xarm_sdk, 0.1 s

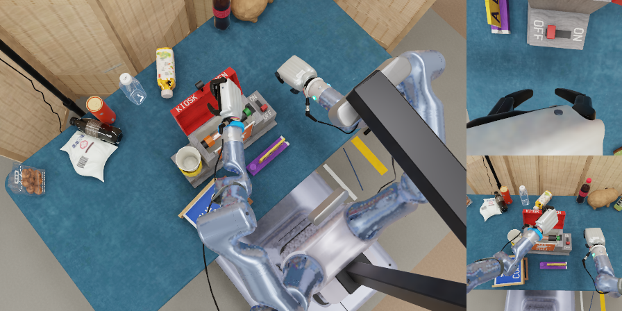R 447 -260 168, 0 0 -100, 100 5 0, 32, tips -2 74 130, 0 128 137, -11 89 83, -29 88 79, -49 93 78. L 542 -26 274, 64 23 -74, 47 -87 14, 35, tips 8 66 134, 10 124 141, 16 85 84, 33 86 78, 51 92 73. Camera 204 194 1292, 16 -15 -98, -66 -75 1
right.set_servo_cartesian([446.5, -259.7, 167.9, -179.9, 0.0, 92.6])
right.set_gripper_position(263)
right.move_thumb(-1.8, 74.1, 130.2)
right.move_index(0.1, 128.3, 136.5)
right.move_middle(-11.3, 89.3, 82.7)
right.move_ring(-29.5, 88.5, 79.4)
right.move_little(-48.8, 93.4, 78.2)
left.set_servo_cartesian([542.3, -25.6, 273.8, 169.4, -41.5, 35.5])
left.set_gripper_position(289)
left.move_thumb(7.7, 66.3, 134.2)
left.move_index(10.0, 123.7, 141.2)
left.move_middle(15.6, 85.2, 84.1)
left.move_ring(32.9, 86.3, 77.5)
left.move_little(51.3, 92.5, 73.4)

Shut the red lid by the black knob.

right.set_servo_cartesian([446.4, -259.9, 168.0, -179.9, 0.0, 92.7])
right.set_gripper_position(248)
right.move_thumb(-1.8, 73.6, 130.3)
right.move_index(0.1, 128.8, 136.7)
right.move_ring(-29.5, 88.4, 79.6)
left.set_servo_cartesian([554.3, -27.6, 282.8, 172.4, -48.1, 26.4])
left.set_gripper_position(346)
left.move_thumb(7.7, 67.1, 134.0)
left.move_ring(33.0, 86.2, 77.7)
left.move_little(51.2, 92.5, 73.3)
